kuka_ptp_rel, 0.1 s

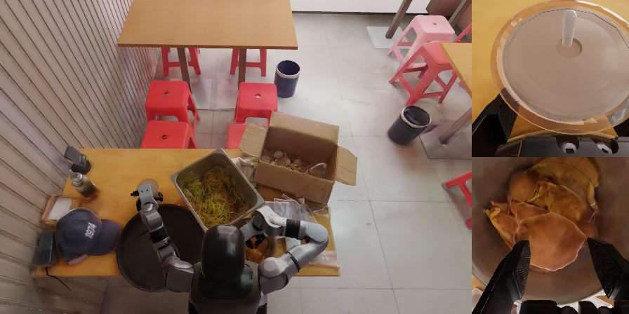R joints -76 -71 63 -44 20 42 73, 174 -91 107, -14 20 -97, 83 56 0, 56. L joints -37 25 31 5 7 68 -19, 372 339 57, 74 24 -63, 30 -95 0, 76. Camera -151 -12 1193, 54 -1 -84, 0 -100 2

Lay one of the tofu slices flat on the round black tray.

R: PTP_REL {A1 -0.08, A2 -0.05, A3 0.01, A4 -0.01, A5 0.06, A6 0.03, A7 0.01}
R: GRIP(53.3)
L: PTP_REL {A1 0.00, A2 0.01, A3 0.00, A4 -0.09, A5 0.00, A6 0.10, A7 -0.02}
L: GRIP(73.2)
